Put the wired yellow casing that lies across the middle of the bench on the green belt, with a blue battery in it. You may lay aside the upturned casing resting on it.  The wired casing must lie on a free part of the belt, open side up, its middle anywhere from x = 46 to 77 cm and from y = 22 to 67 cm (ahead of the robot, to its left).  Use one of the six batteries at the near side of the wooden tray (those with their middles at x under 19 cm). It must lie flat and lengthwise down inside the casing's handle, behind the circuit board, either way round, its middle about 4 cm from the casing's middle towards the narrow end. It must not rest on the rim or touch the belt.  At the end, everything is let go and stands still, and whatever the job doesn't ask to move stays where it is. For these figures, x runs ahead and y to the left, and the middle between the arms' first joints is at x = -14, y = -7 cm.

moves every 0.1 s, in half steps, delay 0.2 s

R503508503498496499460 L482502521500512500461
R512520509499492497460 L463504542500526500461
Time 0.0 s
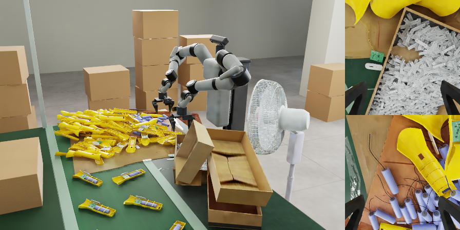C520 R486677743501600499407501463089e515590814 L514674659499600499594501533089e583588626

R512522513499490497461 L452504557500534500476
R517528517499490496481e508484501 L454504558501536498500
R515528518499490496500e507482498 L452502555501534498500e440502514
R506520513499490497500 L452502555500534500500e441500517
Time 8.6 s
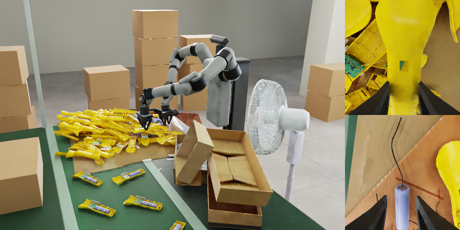C520 R491702748507599493426500432035e514591812 L460683682500600500549500413033e535601650

R499510502 L506508432
R502506501 L508514431
R502504501 L508518431501500498500
R502504501500500500474 L509524435
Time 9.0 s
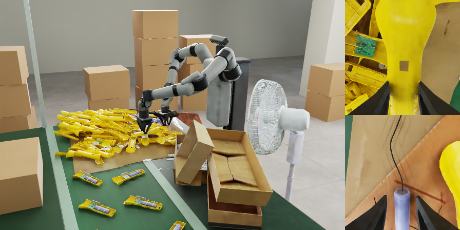C520 R491703748507599493426500432035e513593812 L460683669499600500548500412033e536601648

R502504501500500500474 L510528444
R502476501500500500487 L512536455
R502450501502500501493 L511540457
R498436499502500501493 L512548462
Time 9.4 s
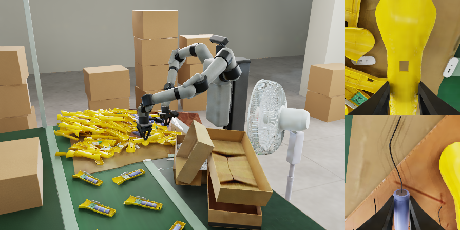C520 R491703748507599492426500432017e514592812 L462687656499600500548500412033e537603647

R496442501502502501493 L510552465
R498456489504508506490 L506560483
R494464475506512513490 L506564496
R495474456506516517490 L505550510
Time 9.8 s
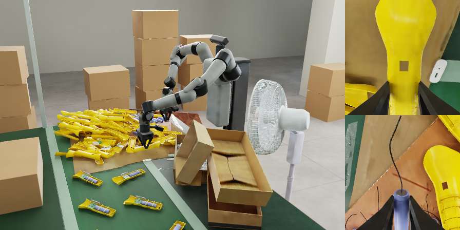C520 R491692745505600492426498432017e515587813 L463696646499600499549499413033e536608648

R497482439506518519490 L502532511
R500488430505516521490 L500514506
R500490430503516520490 L501506504
R503496429504516518490 L499504504502502501520
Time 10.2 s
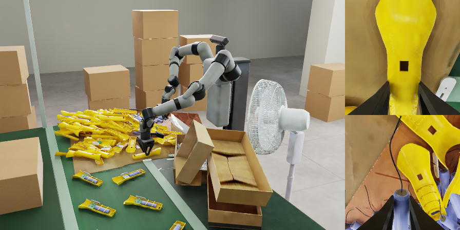C520 R487686737490599497419490443017e510590807 L464705646500600500549500413033e534613651

R503498429504516518490e449554413 L499502502502500501520
R497500427502510513490e459542415 L499500504500500500512
R496502430502504507490
R490506439
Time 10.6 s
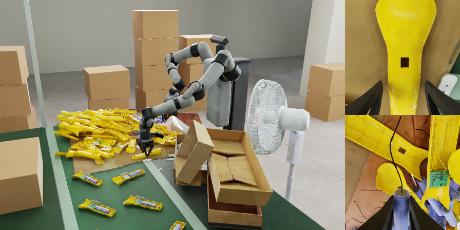C520 R487685723477597502414481452017e501599793 L463705646499600500548500412051e533613651

R499510451
R502512465
R502508484
R503506486
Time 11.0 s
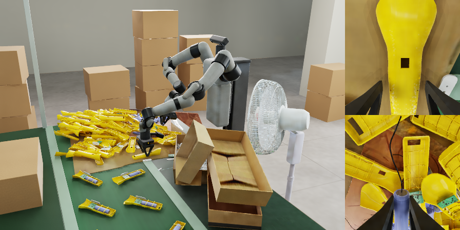C520 R485686711473596502415477452017e496604782 L464705646500600500548500412051e533613651

R500508487
R502506484
R504506489
R501506492
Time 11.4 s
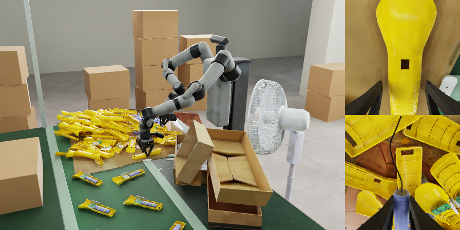C520 R484686707473596502415477452017e495605777 L464705646500600500548500412051e533613651

R500506494
R502506494e497494484
R502506494e497492484
R495500492
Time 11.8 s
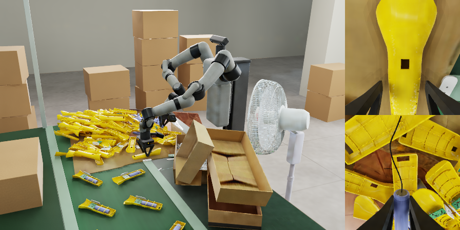C520 R485687705475597502414479453017e495606775 L464705646500600500548500412051e533613651

R496500492
hold
hold
hold
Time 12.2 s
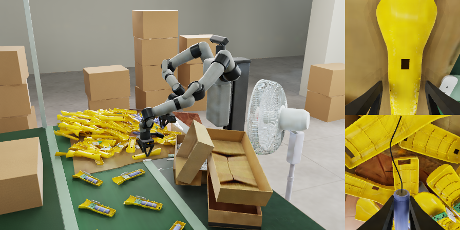C520 R485688704475597503414479454017e495606772 L464705646500600500548500412051e533613651

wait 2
R499526485500502500490 L500478500
R498550470497504501490 L502458501
R502552477 L502448505504488499500
R502538490 L506450500509474499500
R490520498 L515462505511470498500
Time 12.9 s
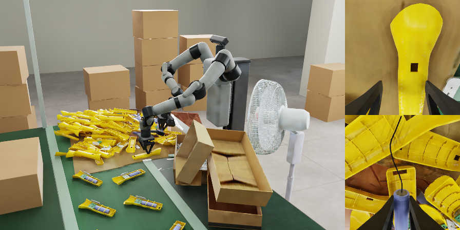C520 R484694701474597503413479455017e495610770 L464701650501600502548502412051e535611649

R491514501 L517466506510472497500
R497510503 L519466507510472495500
R494508504 L514462509510472497500
R494506504e499490497 L513466511510472497500
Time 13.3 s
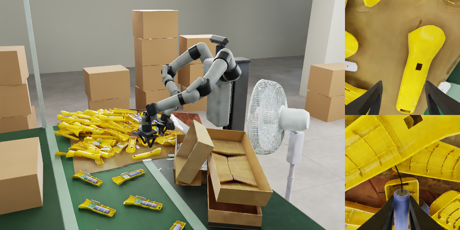C520 R483698701475597503413479455017e495613769 L467694653502599511565507424051e541605643

R494504504e498490495 L517472512511472498500
R494498504502500501514 L517478512511472498500
R499502502502500501508 L516480514512472496500
R502500501500500500506 L514484520512472496500
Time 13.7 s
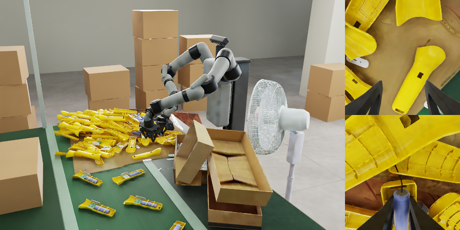C520 R482699701475597502413478456018e495612769 L470688658501598520579512440051e547601638

R503500503 L513486522510472497500
R505490504 L513492524511472498500
R508480503 L512492526513472498500
R512460502 L512498526511472498500
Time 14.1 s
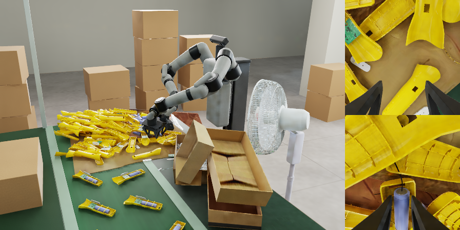C520 R482698700474597502413478455023e495611768 L473685663500596529590513458051e552598635

R510444508e494454500 L511500528511472500500
R506446519503502499500e496448511 L511502529513472500500
R497450525 L511502528513472498500
R492466550502502494500 L512506526511472498500
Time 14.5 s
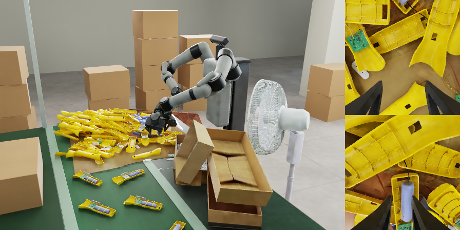C520 R486691700476597501414479454024e495607769 L476685670496593537597513478051e556597633

R493476566502502488500 L511506529511472498500
R488482574502502488500 L514508531513472498500
R490486573502502490500 L512508530513472498500
R496490575502502488500 L513508528511470498500
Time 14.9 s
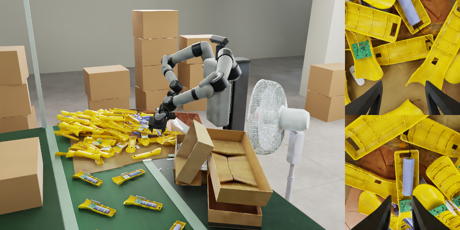C520 R484684707479598500413481454024e495597777 L479685677490589544599512498051e559597632

R493488576502502488500 L512508530512470496500
R492486576502502488500 L512506530512472496500
R492486574500502487500 L511508528511472498500
R496490547500502494500 L507506515506484500500
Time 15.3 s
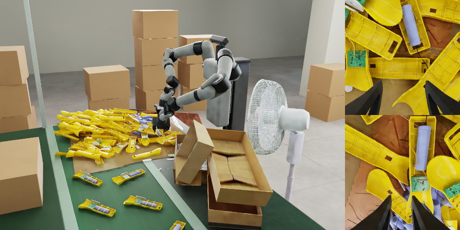C520 R483681720487599500412488453024e500589789 L481687684483585549598509520051e561598631

R495492543501502496500 L508508513506486500500
R502492541501500492500 L504504512506480500500
R497492548501502492500 L506504517507482498500
R494494534 L503502510504490499500
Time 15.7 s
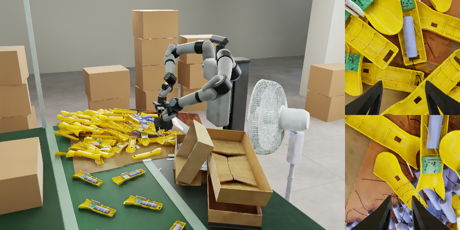C520 R482680729493600499412493453024e505583797 L483688688477583551594506533051e563600630

R499496527501500496500 L501502504504490501500e510514497
R501496526 L501502503504488501500
R498496529503502497500 L502504505504490499500
R499496525 L496500501502492501500
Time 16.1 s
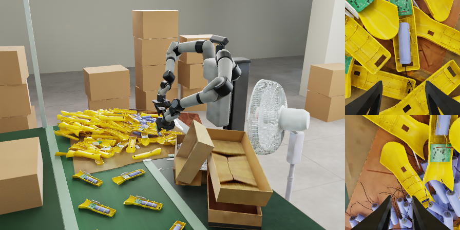C520 R482678735495600499412495453024e508580801 L486689691475581553592502540051e564602630

R501498520501500496500 L493498502501492503500
R499498519 L493496502501492503500
R502498518501500496500 L494498500501492503500
R499498519 L494498498501492503500
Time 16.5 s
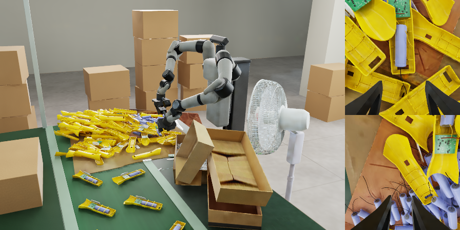C520 R481678738497600499412497453024e511578803 L487689693473580554590500544051e565604630

R499498521 L494498500501494503500
R498500516 L492496497
R502500511 L491496495
R502502507 L491496495
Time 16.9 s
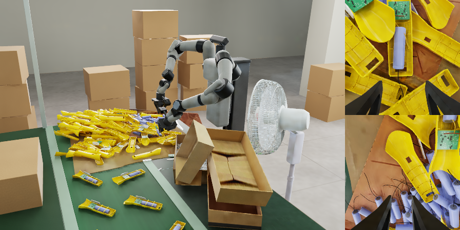C520 R481677740498600499412498453024e512577804 L487690694472580554588500547051e565604630

R502502507 L491496495
R504502508 L491496495
R504502508 L495498496
R502502507 L497500497
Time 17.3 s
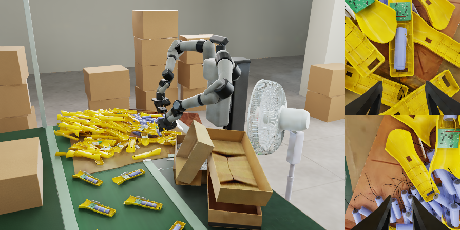C520 R481677740498600499412498453024e512577805 L487689694471579554588500547051e565604630

R502500507
R502500507
R502500507
R502500507
R502500507
R502500505
R503502503
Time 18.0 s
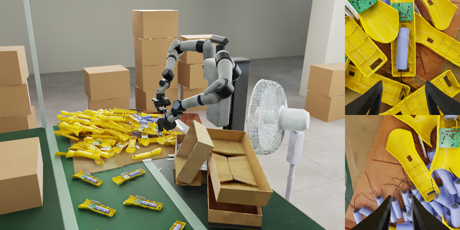C520 R481677740498600499412498453024e512577805 L486689693470579553588501548051e565604629

hold
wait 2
L497522509500498500500
L492546516500494500500
L494550523
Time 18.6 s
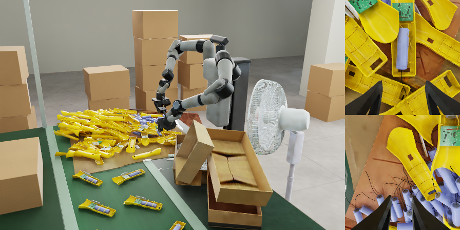C520 R481677741498600500412498453024e512577805 L486690693470579553588501548051e565605630

L494536528
L491524518
L491518514
L495514509
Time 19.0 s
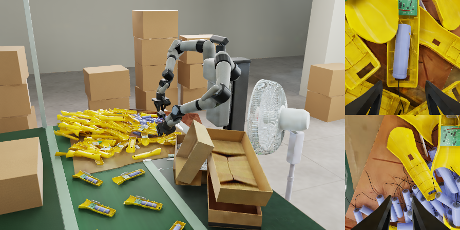C520 R481677741498600500412498453024e512577805 L485698697469579553586499551051e562611632

L496510505
L496506501
L496504499
L498502499499502502476
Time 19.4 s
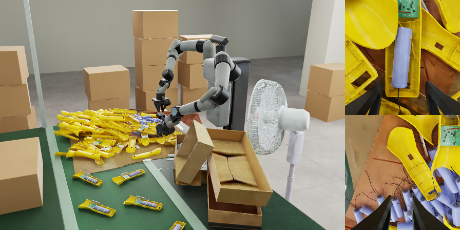C520 R481677741498600500412498453024e512577805 L484700698469579553586499551051e560614633

L499502497500502500476
L499502497500502500488
L499502497498500499490
L499502497498500499491
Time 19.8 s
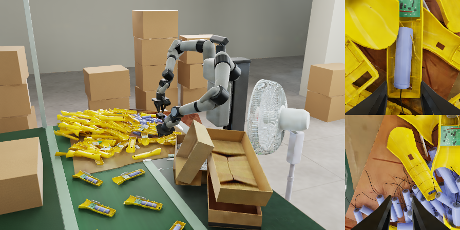C520 R481677741498600500412498453024e512577805 L484700698469579553586499551038e560614633

L500500500500502500491
L504498501
L508494503
L514494507
L521496512
L521490506
L523482502
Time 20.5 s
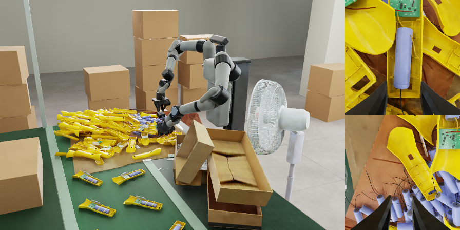C520 R481677741498600500412498453024e512577805 L484699700469578554586500550038e561613632

L512458491
L504442482
L503440469497492501490
L505446462498486499490
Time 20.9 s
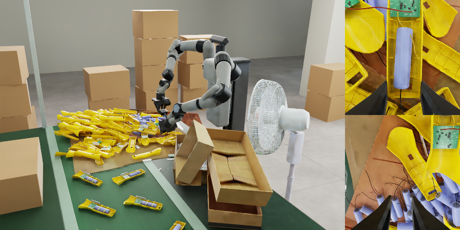C520 R481677741498600500412498453024e512577805 L487693700469579553586500550038e563610631

L504454448498478499490
L498456440497472501490
L497464437499468502490
L498472440500470500490
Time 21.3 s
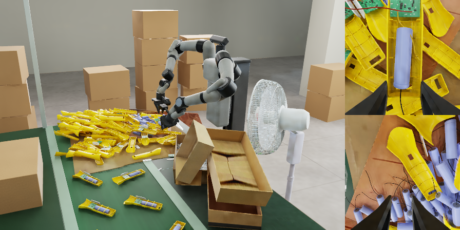C520 R481677741498600500412498453024e512577805 L489684692464579549580499560038e569602628

L495480437498468499490
L492484435499466497490
L489492432501466498490
L487500429501466498490
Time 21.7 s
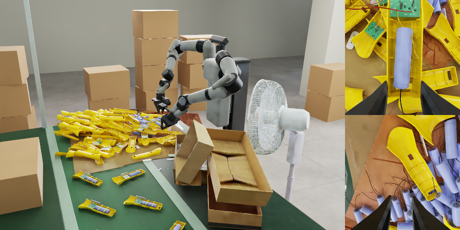C520 R481677741498600500412498453024e512577805 L488679680454579539564499577038e575597626

L486506427501466498490
L487508431501466498490
L484506433503466499490
L484504433503466499490
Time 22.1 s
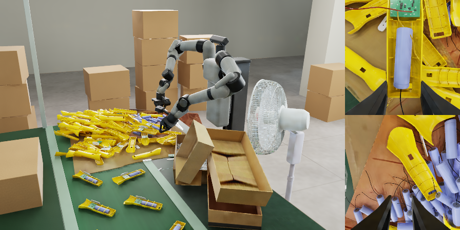C520 R481677741498600500412498453024e512577805 L485679666447581527543498590038e578595626

L483504430501466498490
L484504433501466498490
L483506434500466500490
L483506436502466501490
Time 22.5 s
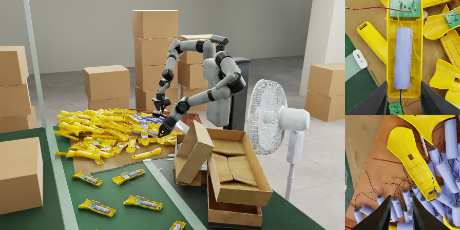C520 R481677741498600500412498453024e512577805 L483680651444582514520497598038e578596626

L483506436503466499490
L480504437503466499490
L480504437502466501490
L480504437502466501490
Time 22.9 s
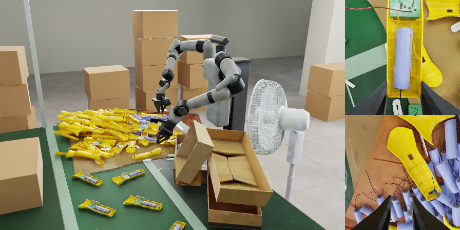C520 R481677741498600500412498453024e512577805 L481682637444583500494496600038e576597626

L479496435498468499490
L463482433497468503490
L461484437498468506490
L469494438499468504490
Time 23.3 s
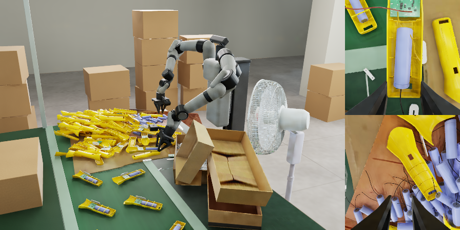C520 R481677741498600500412498453024e512577805 L480686623449585488468495595038e569592629

L483510441498476499490
L485514441498482499490
L489518443500482500490
L490522445502482501490e467520514
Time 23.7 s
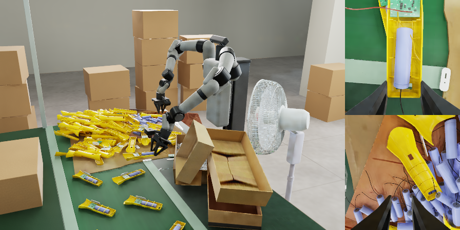C520 R481677741498600500412498453024e512577805 L476687610452585476449496586038e560591633

L497530454503484499490e467522516
L494524464501490498490
L491518473502492501490
L490510488
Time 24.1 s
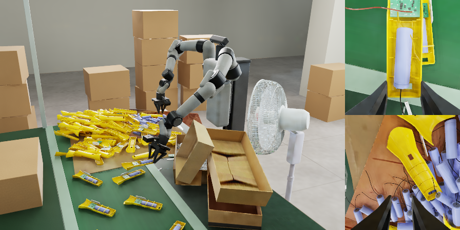C520 R481677741498600500412498453024e512577805 L475691597457585469438497578038e555595635

L495510490502498501490
L494510487502496501490
L494506483500496500490
L493506489500498500490
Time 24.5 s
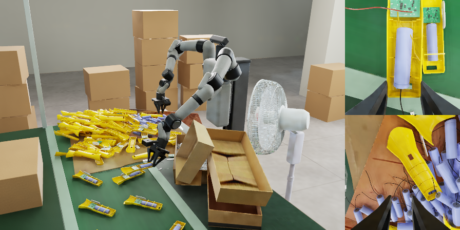C520 R481677741498600500412498453024e512577805 L475693593458585468434496575038e552598636

L494506494
L493506495502498501490
L496504492
L494502494499498502490
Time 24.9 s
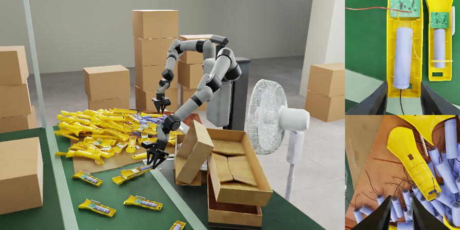C520 R481677741498600500412498453024e512577805 L475694590459585467432496573038e550600637

L494504494
L495502496
L494500498
L494498500
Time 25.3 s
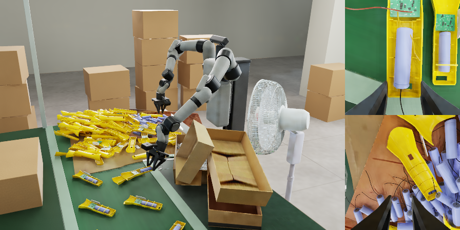C520 R481677741498600500412498453024e512577805 L475695588460585466430495571038e549601638

L494498500
L496496501
L496496501
L496496501
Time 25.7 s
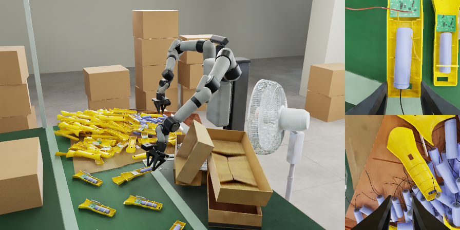C520 R481677741498600500412498453024e512577805 L474696588460585466430495571038e549602638

L495498502
L496498501
L496498501
L496498501
L496498501
L496498501
L497498501
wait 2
L494520500
